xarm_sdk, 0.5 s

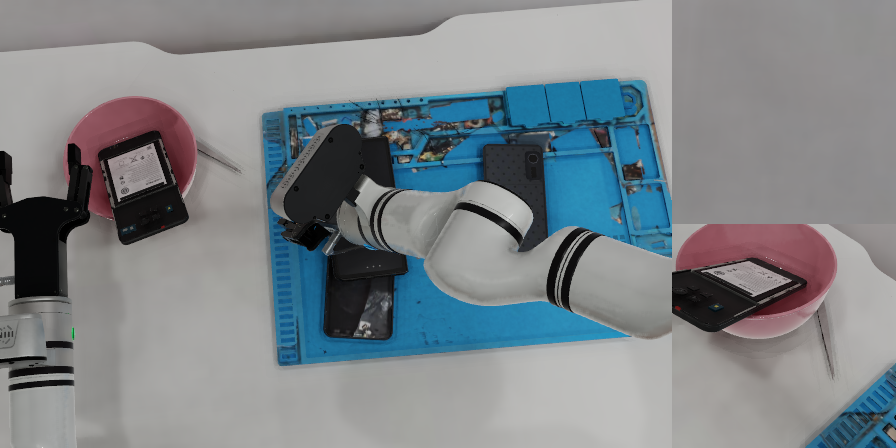R 463 20 58, 40 41 -82, 77 -64 6, 46. L 501 273 170, 100 -2 6, -2 -100 5, 62. Camera 162 19 939, 30 -4 -95, -12 -99 0
right.set_servo_cartesian([463.3, 20.2, 58.1, 176.0, -34.4, 52.6])
right.set_gripper_position(628)
left.set_servo_cartesian([501.5, 273.5, 169.9, 36.9, -85.4, 141.9])
left.set_gripper_position(850)

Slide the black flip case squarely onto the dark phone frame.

right.set_servo_cartesian([464.4, 22.8, 50.0, 176.9, -34.0, 52.5])
right.set_gripper_position(622)
